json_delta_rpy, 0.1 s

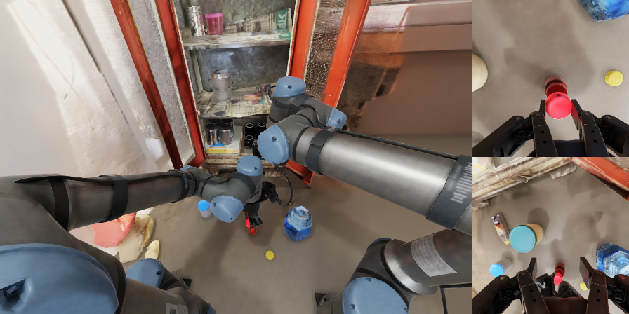R 396 -51 276, 10 13 -99, -27 -95 -15, 59. L 265 10 85, 0 -1 -100, -86 -51 1, 36. Camera -112 -9 744, 75 12 -65, 11 -99 -6

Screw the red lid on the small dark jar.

{"left": {"position": {"x": 1.0, "y": -1.3, "z": -2.8}, "grip": 0.00}}
